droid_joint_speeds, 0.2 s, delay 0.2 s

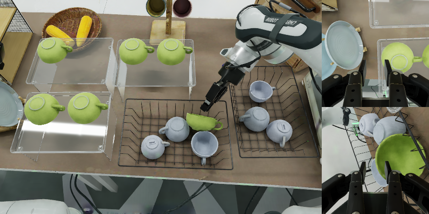R joints -23 16 37 -116 36 92 -47, 389 -101 130, -62 54 -57, 46 -35 -82, 36. L joints 4 -29 10 -122 5 98 13, 393 515 323, 8 5 -100, 1 -100 -5, 31. Camera -8 4 855, 47 6 -88, 6 -100 -3

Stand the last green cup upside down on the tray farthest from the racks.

[0.01, -0.01, 0.07, -0.14, 0.05, 0.13, -0.02, 0.59, -0.27, -0.47, -0.25, -0.29, -0.20, 0.12, 0.13, 0.57]
